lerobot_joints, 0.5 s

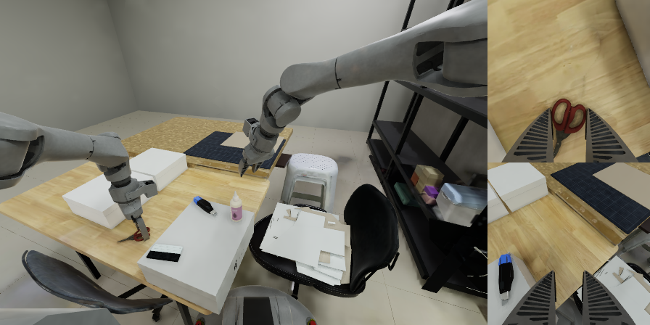R joints 25 -21 -120 -79 135 -38 -25, 413 24 217, 44 25 -86, 50 -87 0, 49. L joints -6 46 125 -58 -51 42 -48, 298 439 15, 0 0 -100, -72 -70 -1, 61. Base. Camera -233 26 628, 87 2 -50, 1 -100 -2
{"right_j1.pos": 24.8, "right_j2.pos": -20.5, "right_j3.pos": -120.0, "right_j4.pos": -79.3, "right_j5.pos": 135.4, "right_j6.pos": -37.7, "right_j7.pos": -24.8, "right_grip.pos": 41, "left_j1.pos": -5.5, "left_j2.pos": 46.1, "left_j3.pos": 125.2, "left_j4.pos": -57.9, "left_j5.pos": -51.4, "left_j6.pos": 42.3, "left_j7.pos": -48.1, "left_grip.pos": 51, "forward.pos": 0.0, "left.pos": 0.0, "turn_left.pos": 0.0}

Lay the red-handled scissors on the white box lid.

{"right_j1.pos": 24.8, "right_j2.pos": -20.5, "right_j3.pos": -120.0, "right_j4.pos": -79.3, "right_j5.pos": 135.4, "right_j6.pos": -37.7, "right_j7.pos": -24.8, "right_grip.pos": 42, "left_j1.pos": -10.1, "left_j2.pos": 48.1, "left_j3.pos": 126.2, "left_j4.pos": -62.4, "left_j5.pos": -51.0, "left_j6.pos": 44.6, "left_j7.pos": -49.1, "left_grip.pos": 47, "forward.pos": 0.0, "left.pos": 0.0, "turn_left.pos": 0.0}
